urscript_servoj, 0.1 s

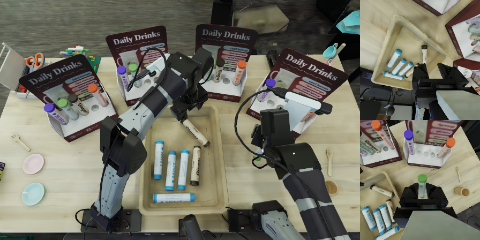R joints 9 55 48 -51 22 27, 259 -281 148, 54 -29 -79, -43 -90 4, 26. L joints -37 127 126 -84 2 -73, 358 -24 135, 6 -8 -99, 60 -80 10, 45. Camera -13 3 844, 43 1 -90, 0 -100 -2
servoj([0.1519, 0.9576, 0.8376, -0.8918, 0.3795, 0.4685]) # right
rq_move(182) # right
servoj([-0.6393, 2.2099, 2.1981, -1.4632, 0.0301, -1.2775]) # left
rq_move(130) # left

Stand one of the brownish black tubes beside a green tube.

servoj([0.2044, 0.8560, 0.7617, -0.6434, 0.5685, 0.4603]) # right
rq_move(227) # right
servoj([-0.6541, 2.2899, 2.2299, -1.5300, 0.0749, -1.3376]) # left
rq_move(134) # left
